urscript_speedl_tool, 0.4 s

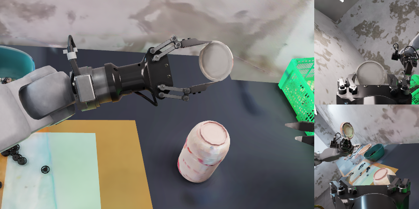R 392 529 417, -96 23 15, 25 56 79, 88. L 187 418 465, 94 -27 21, 33 61 -72, 69. Camera 780, 16 76 63, 98 -20 0

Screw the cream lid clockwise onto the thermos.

speedl(in_tool([0.158, -0.101, 0.196, 1.09, 0.30, 0.54]), a=5) # right
rq_move(0) # right
speedl(in_tool([0.000, 0.000, 0.000, 0.00, 0.00, 0.00]), a=5) # left
rq_move(173) # left
